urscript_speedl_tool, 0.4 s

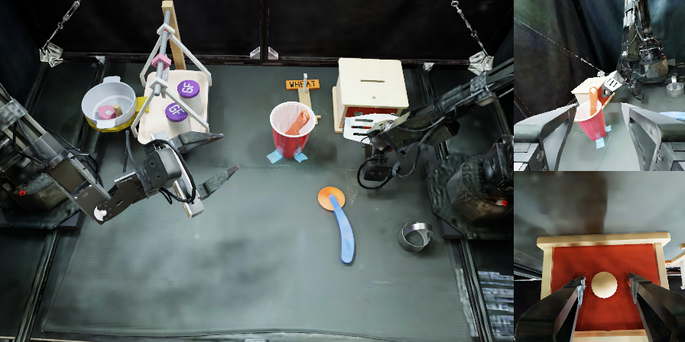R 268 757 602, 4 71 70, -100 -1 8, 43. L -54 584 395, 87 3 49, 46 33 -82, 54. Camera 812, 0 85 52, 100 0 0

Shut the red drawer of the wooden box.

speedl(in_tool([0.001, 0.000, -0.002, 0.00, 0.00, 0.00]), a=5) # right
rq_move(84) # right
speedl(in_tool([0.000, 0.000, 0.000, 0.00, 0.00, 0.00]), a=5) # left
rq_move(33) # left
